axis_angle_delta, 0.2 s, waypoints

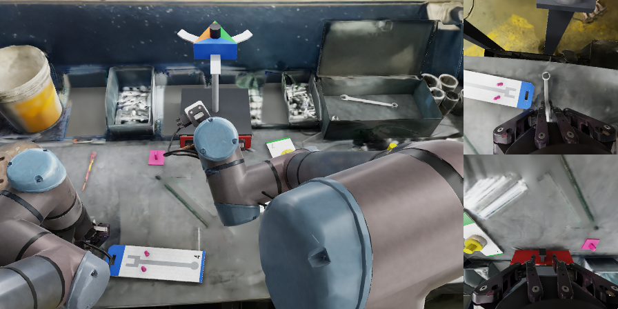R 595 3 73, 57 0 -82, -1 100 0, 40. L 346 282 34, 0 0 -100, -13 99 0, 11. Camera 5 3 847, 59 -4 -81, -3 -100 3

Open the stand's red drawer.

right position: 0.8 -0.1 -1.0; rotation: 0.72 -0.68 -0.11 0.2; gripper: 4.0
left gripper: 0.0
